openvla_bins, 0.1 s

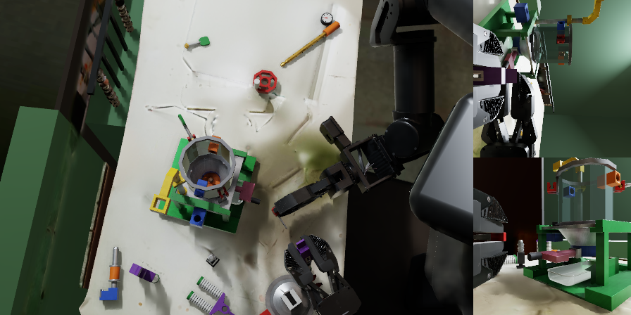R 89 107 1040, -90 43 -12, 1 29 96, 11. L 127 178 1009, -50 -83 24, 86 -48 14, 20. Camera 1105, 0 -30 -96

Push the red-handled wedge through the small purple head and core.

129 129 124 128 128 128 0 129 130 128 128 128 128 19
